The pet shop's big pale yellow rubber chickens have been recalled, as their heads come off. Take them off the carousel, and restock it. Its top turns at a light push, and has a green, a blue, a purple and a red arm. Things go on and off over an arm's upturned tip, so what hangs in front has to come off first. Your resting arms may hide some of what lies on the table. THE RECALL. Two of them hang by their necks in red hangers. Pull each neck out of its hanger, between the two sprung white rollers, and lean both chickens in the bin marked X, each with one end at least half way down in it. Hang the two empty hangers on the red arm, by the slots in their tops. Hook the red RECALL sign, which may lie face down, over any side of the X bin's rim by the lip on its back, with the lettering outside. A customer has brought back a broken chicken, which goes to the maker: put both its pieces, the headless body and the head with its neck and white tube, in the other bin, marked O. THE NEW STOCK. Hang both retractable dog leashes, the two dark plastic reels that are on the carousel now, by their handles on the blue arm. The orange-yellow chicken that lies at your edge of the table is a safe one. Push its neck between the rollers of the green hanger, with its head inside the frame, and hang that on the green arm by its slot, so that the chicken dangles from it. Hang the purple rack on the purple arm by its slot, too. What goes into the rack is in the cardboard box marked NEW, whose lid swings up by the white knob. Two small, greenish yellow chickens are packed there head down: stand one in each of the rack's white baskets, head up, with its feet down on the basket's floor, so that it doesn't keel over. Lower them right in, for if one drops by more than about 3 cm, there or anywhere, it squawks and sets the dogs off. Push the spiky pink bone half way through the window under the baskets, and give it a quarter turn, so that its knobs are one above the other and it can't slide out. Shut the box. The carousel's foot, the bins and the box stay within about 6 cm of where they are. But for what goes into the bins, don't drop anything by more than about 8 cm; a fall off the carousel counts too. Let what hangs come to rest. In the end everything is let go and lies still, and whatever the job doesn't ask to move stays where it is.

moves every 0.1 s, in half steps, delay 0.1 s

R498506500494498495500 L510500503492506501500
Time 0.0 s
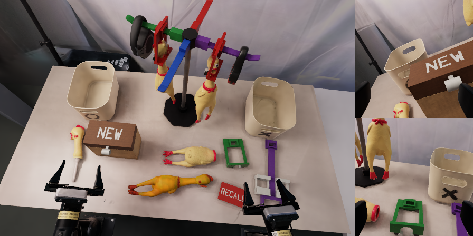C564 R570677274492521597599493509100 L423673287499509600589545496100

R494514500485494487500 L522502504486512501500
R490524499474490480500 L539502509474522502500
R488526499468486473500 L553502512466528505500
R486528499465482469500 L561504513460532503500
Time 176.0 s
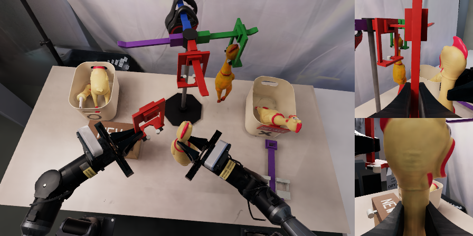C564 R505644300419499559559497581019 L472631297580499560560501420008

R581474505498524506490 L521498466498514498493
R585480507496524504490 L544498478498516494493
R559494505494518502490 L533496489500510496493
R557494511494516502490 L534494501500508494493
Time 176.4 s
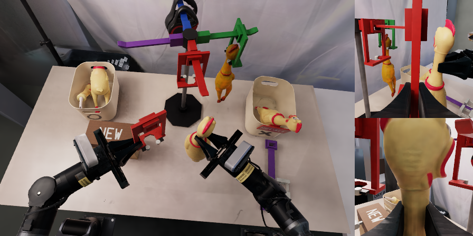C564 R518637301427494568568499573019 L477630291585498553553499415008

R564492517494518504490 L541496509498506494493
R578486524495522506490 L551494510498508494493
R556490518494516504490 L537492507500504496493
R552488524496514506490 L539488507500506494493
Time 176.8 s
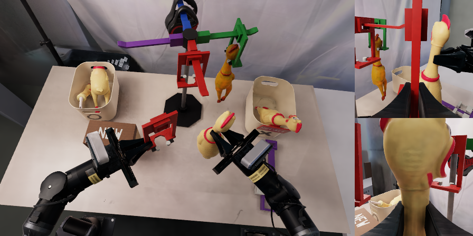C564 R529634304435493576576502565019 L483631293587498550549496413008

R557480532498514506490 L545488506500508494493
R568472541499516508490 L555486506501510492493
R549480532498510506490 L539488505502506494493
R545486540497508508490 L539488507502506496493
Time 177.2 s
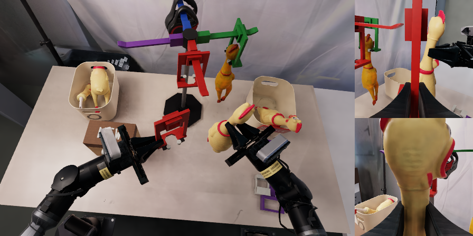C564 R539629308442490581581504559019 L491632294589496545545493411008

R550486550497510508490 L545484504502508494493
R561482559497512510490 L554484504502510494493
R546488544499510508490 L540486503502508494493
R546488544499510508490 L540486503502508494493
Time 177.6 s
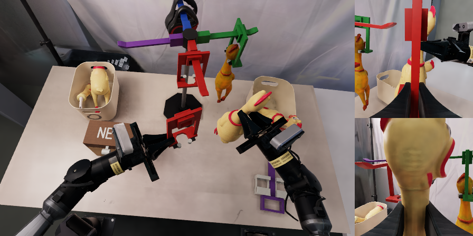C564 R547626315447488584584507554019 L498631295591495542541490409008

R550486550499510510490 L546486502500508494493
R563480561499514512490 L556484501502512494493
R548486546497510510490 L542484501502508494493
R550486548497510510490 L536486503502508494493
